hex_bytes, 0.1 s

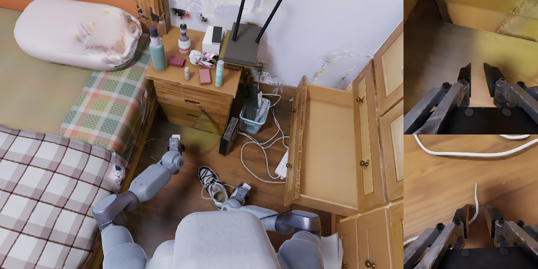R 265 1437 405, 38 74 55, 82 1 -57, 24. L -124 1297 627, 0 74 67, 100 0 1, 20. Camera 1448, 1 88 47, 100 -1 0

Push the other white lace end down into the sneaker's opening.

81B7F47F1800800800C24800800800800800800CDE
